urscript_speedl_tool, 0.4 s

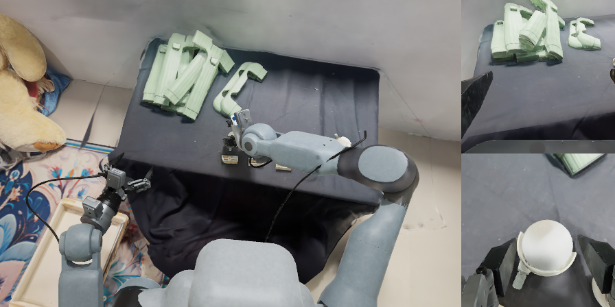R 29 1142 599, -21 85 48, 92 1 40, 59. L -260 1006 453, 35 24 91, 93 1 -36, 101. Camera 1168, 1 91 42, 100 -2 0

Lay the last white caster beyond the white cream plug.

speedl(in_tool([0.019, 0.002, -0.059, 0.00, 0.00, 0.00]), a=5) # right
rq_move(106) # right
speedl(in_tool([0.000, 0.000, 0.000, 0.00, 0.00, 0.00]), a=5) # left
rq_move(0) # left
